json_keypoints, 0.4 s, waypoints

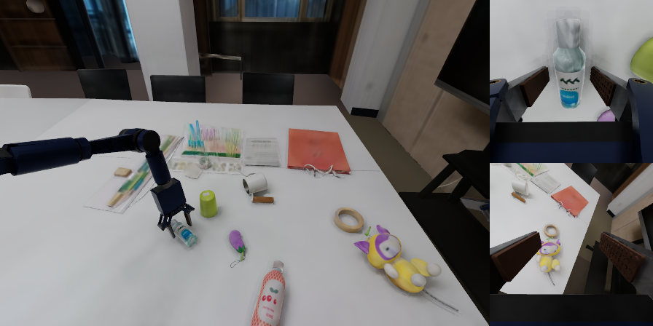R 333 -467 376, 78 -1 -63, 32 -86 41, 75. L 522 203 30, -15 -14 -98, 70 -71 -1, 59. Base. Camera 19 2 688, 80 -2 -60, -3 -100 0
{"right": {"points": [240.1, -465.6, 451.7, 318.3, -426.0, 356.9, 348.6, -507.7, 395.8]}, "left": {"points": [539.8, 219.1, 147.4, 549.3, 174.5, 29.6, 494.2, 230.8, 30.2]}, "base": [0.0, 0.0, 0.000]}

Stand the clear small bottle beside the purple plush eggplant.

{"right": {"points": [240.1, -465.7, 451.7, 318.4, -426.1, 356.9, 348.6, -507.9, 395.8]}, "left": {"points": [538.5, 218.0, 140.3, 548.2, 173.2, 22.5, 492.7, 230.1, 23.0]}}
